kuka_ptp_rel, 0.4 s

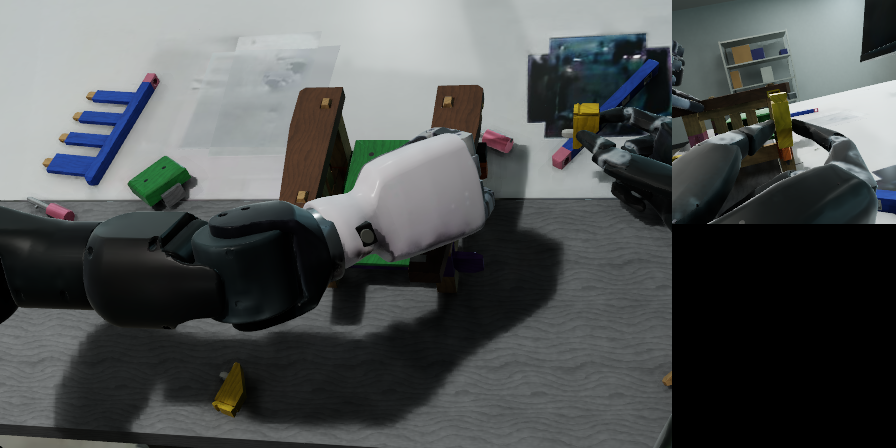R joints -40 -13 -33 53 -1 0 53, 558 -191 95, 18 95 26, 97 -13 -21, 12, tips 3 93 172, 5 130 183, -7 91 119, -28 92 121, -46 95 119. L joints -66 19 -77 -9 85 4 -39, 462 -74 120, 70 12 -70, 18 -98 1, 36, tips 14 100 165, 16 160 170, 22 103 108, 41 105 108, 58 110 105. Camera -27 -184 720, 58 25 -77, 16 -97 -19

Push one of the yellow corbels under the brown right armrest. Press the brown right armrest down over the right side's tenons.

R: GRIP(0.0)
L: PTP_REL {A1 0.01, A2 0.00, A3 -0.07, A4 0.05, A5 0.00, A6 0.00, A7 0.00}
L: GRIP(52.2)
L: SET_thumb({thumb_x -0.1, thumb_y -2.7, thumb_z 0.5})
L: SET_index({index_x -0.1, index_y 5.0, index_z -0.2})
